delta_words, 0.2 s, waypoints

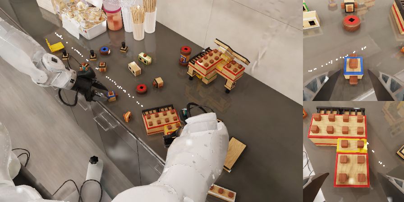R 97 727 426, -12 87 49, 97 -1 25, 74. L -188 767 658, 68 71 21, 30 0 -95, 43. Camera 807, 0 78 63, 100 0 0

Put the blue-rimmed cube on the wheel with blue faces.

R right 0 open 1 L right 5 down 9 away 3 tipaway 0 open 1
